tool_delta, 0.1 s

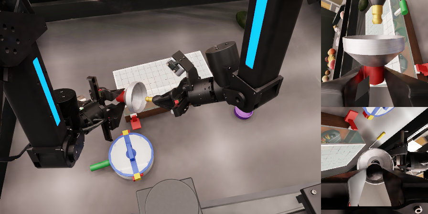R 2 509 297, -83 54 13, -42 -47 -77, 26. L -103 542 327, 53 42 74, 13 82 -56, 30. Camera 713, 0 88 48, 100 0 0

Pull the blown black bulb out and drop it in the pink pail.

R497502499499499498474 L500500500500500500470
